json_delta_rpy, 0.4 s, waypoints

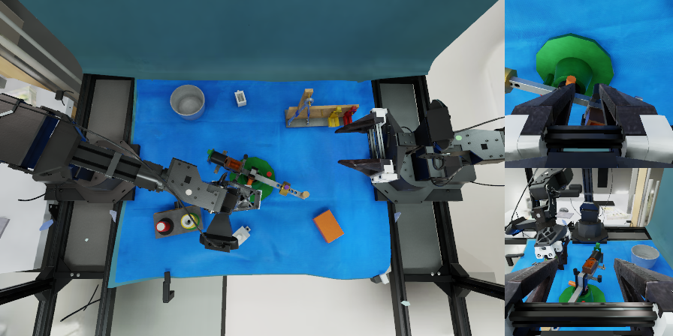R -5 -178 292, -1 100 -2, 100 1 0, 63. L -85 57 115, 15 -12 -98, 14 98 -10, 27. Camera -167 21 772, 23 -2 -97, 0 -100 2

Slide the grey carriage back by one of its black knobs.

{"right": {"position": {"x": 0.0, "y": 0.1, "z": -0.1}, "rotation": {"roll": 0.1, "pitch": 0.0, "yaw": 0.0}}, "left": {"position": {"x": 21.6, "y": 2.3, "z": 1.7}, "rotation": {"roll": 1.8, "pitch": -7.2, "yaw": -8.7}, "grip": 0.45}}
